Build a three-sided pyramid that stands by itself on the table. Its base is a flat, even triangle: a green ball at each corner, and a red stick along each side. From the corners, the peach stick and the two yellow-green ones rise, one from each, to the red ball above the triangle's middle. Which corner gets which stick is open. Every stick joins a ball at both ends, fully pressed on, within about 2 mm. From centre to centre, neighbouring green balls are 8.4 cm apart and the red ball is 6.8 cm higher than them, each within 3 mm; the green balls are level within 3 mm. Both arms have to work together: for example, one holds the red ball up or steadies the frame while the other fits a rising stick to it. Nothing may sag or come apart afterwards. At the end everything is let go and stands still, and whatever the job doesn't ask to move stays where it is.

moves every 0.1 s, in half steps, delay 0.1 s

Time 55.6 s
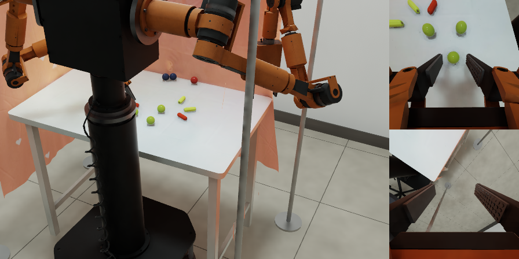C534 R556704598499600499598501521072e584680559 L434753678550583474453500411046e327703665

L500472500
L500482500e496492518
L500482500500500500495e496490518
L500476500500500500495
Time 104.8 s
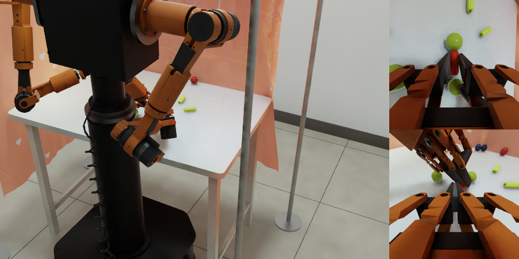C534 R456757664477551582596500527000e453690525 L460764676553582521583455467017e353714618

R499504498
R499504498
R502504499
R502504499
R501504497
R501504497
R501504497
R501504497
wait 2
L502500499e501500502
L506498499e504500500
L508498498e506500499
L504498500e504500500
hold
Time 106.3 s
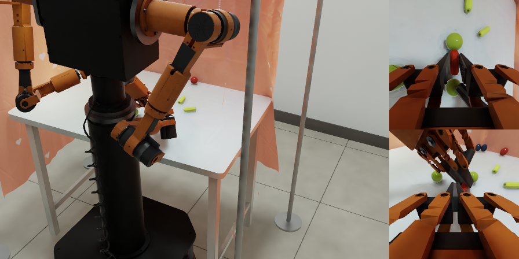C534 R456757664477551582596500527000e453690525 L461763675553582521583455467017e353714619

R501504497
R501504497
hold
hold
R499504498
hold
R501504497
R501504497
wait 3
R501504497
L497500499
L496500497
L496502497
L498502496e481502524
L498500496e480502526
L496500497
R501504497 L498502496
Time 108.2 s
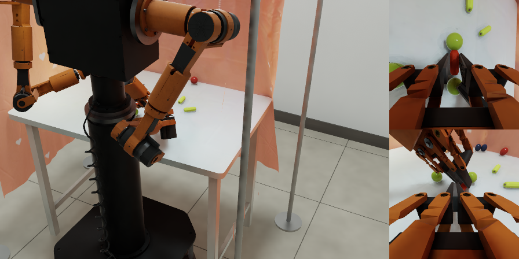C534 R456757664477551582596500527000e453690525 L461763675553582522583455467017e350714621

L498500496
L498500496e489500513
L497502495e488500515
L498502496
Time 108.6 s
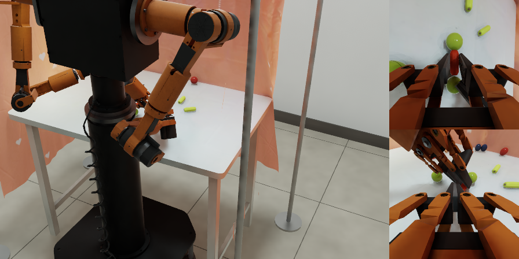C534 R456757664477551582596500527000e453690525 L460763674553582522583455467017e349715622

L498500496
L498500496
L497502495
L500502496
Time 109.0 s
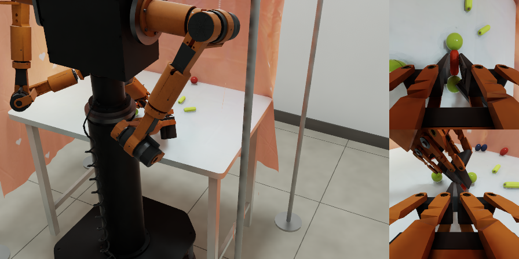C534 R456757664477551582596500527000e453690525 L460763674553582522583455467017e349715622

R499504498
Le496500509
R501504497 Le496500509
R501504497
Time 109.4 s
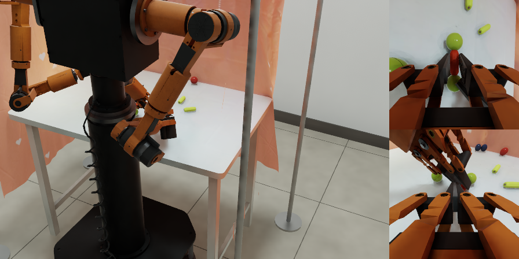C534 R456757664477551582596500527000e453690525 L460763673553582522583455467017e348715623

R501504497
hold
R501504497
hold
R501504497
hold
R501504497
hold
L499498503
L500498504
L500498504
L500498504
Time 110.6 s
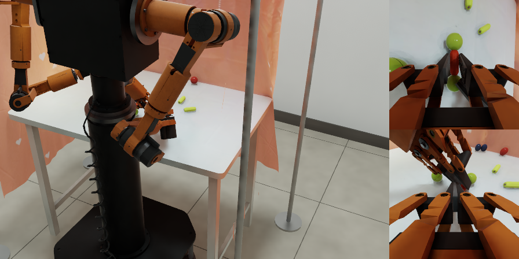C534 R456757664477551582596500527000e453690525 L460763673553582522583455467017e348715623

L500498504
L500498504
hold
hold
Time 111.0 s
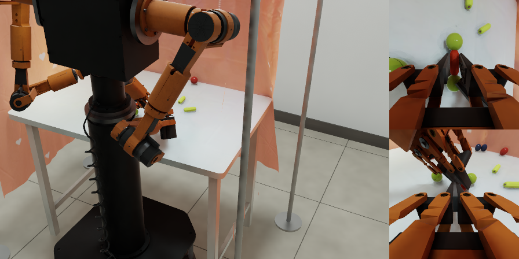C534 R456757664477551582596500527000e453690525 L460763673553582521583455467017e348715624

R501504497
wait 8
R501504497
hold
hold
R500492500e498498496
R500470500e495494491
R501464497e494494489
R499480498e496496493
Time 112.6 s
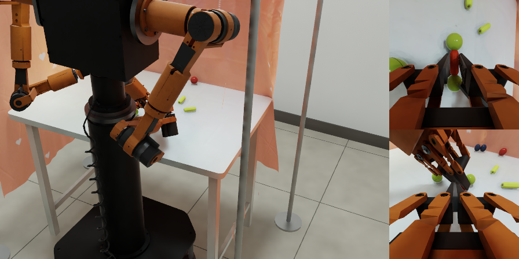C534 R456754663477552582596500527000e453690524 L460763673553582521583455467017e348715624

hold
hold
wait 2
R505490484e494490485
R513468452e482472462
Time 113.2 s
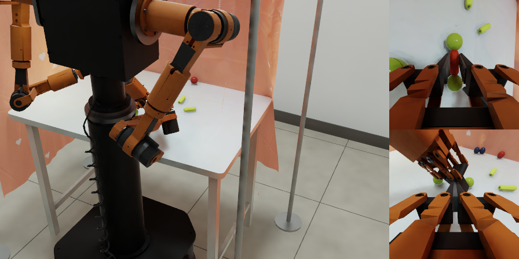C534 R456752662477553582596500528000e452688522 L460763673553582521583455467017e348715624

R516464444e478466458
R506484469e489482479
R501498493
hold
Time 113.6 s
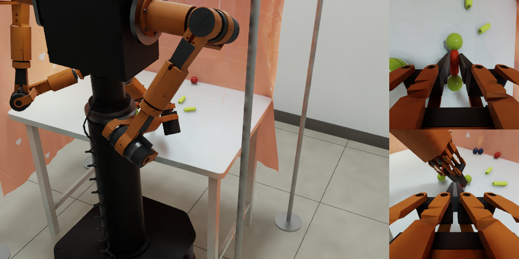C534 R458748655477553582596500527000e449684517 L460763673553582521583455467017e348715624

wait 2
R503492496e498498496
R504476491e495492491
R506474490e494490489
R502488495e497494495
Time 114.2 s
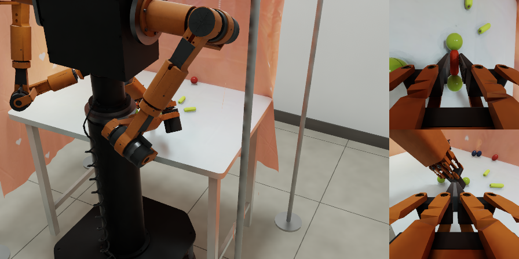C534 R459744654477552582596500527000e449684516 L460763673553582521583455467017e348715624

hold
hold
hold
hold
L500500500500500500514
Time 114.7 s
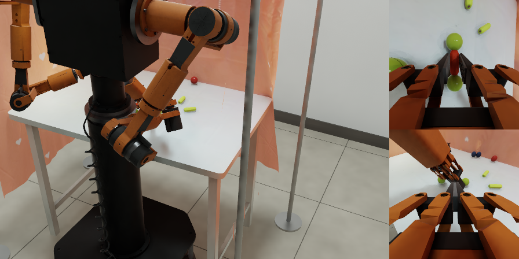C534 R459744654477552582596499527000e449683516 L460763673553582521583455467017e348715624

L500500500500500500512
L500500500500500500509
hold
hold
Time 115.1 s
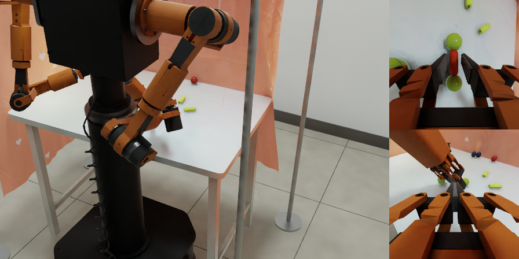C534 R459744654477552582596499527000e449683516 L460763673553582521583455467027e348715624

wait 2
L496488497
L493478495
L490476494
L490476494
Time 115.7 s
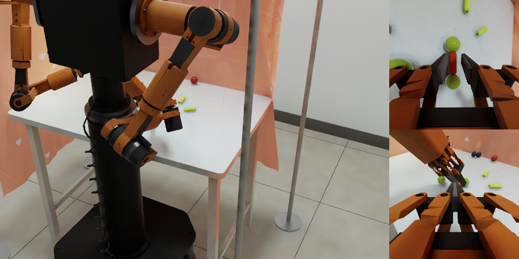C534 R459744654477552582596499527000e449683516 L459759673553582521583455467027e348715624

L489476497
L489476497
L495476498500500500505
L500474500500500500505
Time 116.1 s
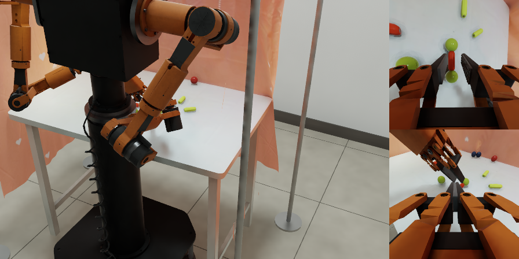C534 R459744654477552582596499527000e449683516 L457754672553582521583455467028e349715623

L503472501
L503478501
L502490499
hold
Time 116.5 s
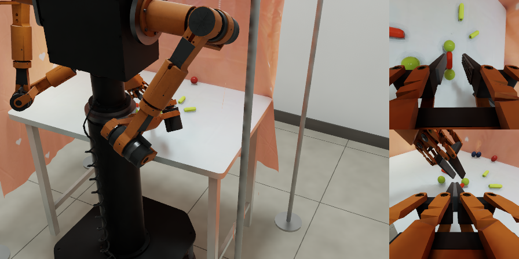C534 R459744654477552582596499527000e449683516 L457751672553582521583455467031e350715624

hold
hold
L499502503500502500500e497500504
L496504505502508504500e498500510
L491506509506514506500e501500515
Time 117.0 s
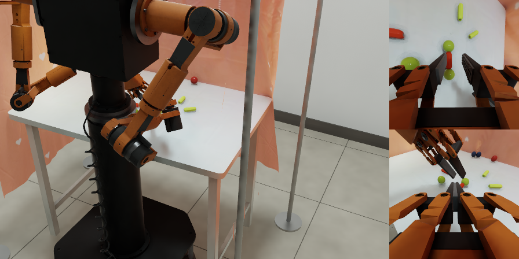C534 R459744654477552582596499527000e449683516 L457751672553582520582456464031e350715625

L487508514507518510500e501500522
L483508518508524511500e502500530
L480508522509530513500e504500537
L478508523509532513500e504498538
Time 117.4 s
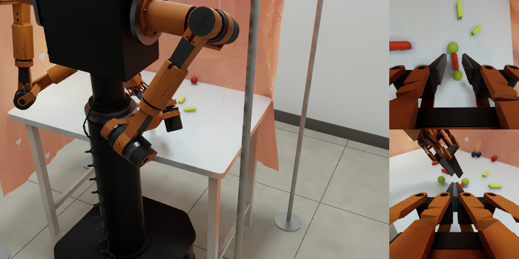C534 R459744654477552582596499527000e449683516 L454752676549585516577465447031e351715630

L476504527510536515500e505496543
L474502527512540514500e505496547
L475498529511542512500e503494548
L474496527511544512500e506492549
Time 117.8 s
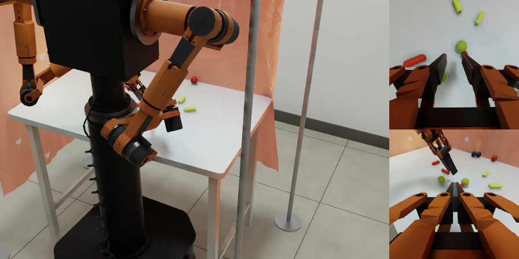C534 R459744654477552582596499527000e449683516 L448753681544589510560478423031e352714640

L474490527510546511500e506492549
L474486527509544509500e506490549
L476484524508542507500e505490547
L477482521508542507500e505488545
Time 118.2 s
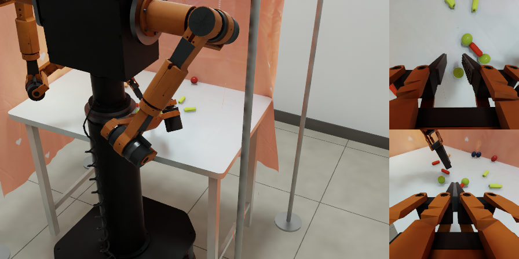C534 R459744654477552582596499527000e449683516 L443750686540592502531488406031e352712649

L479480520507540505500e505488540
L483482518506536503500e504490537
L483482516505530502500e502490530
L487484514503524501500e501492524
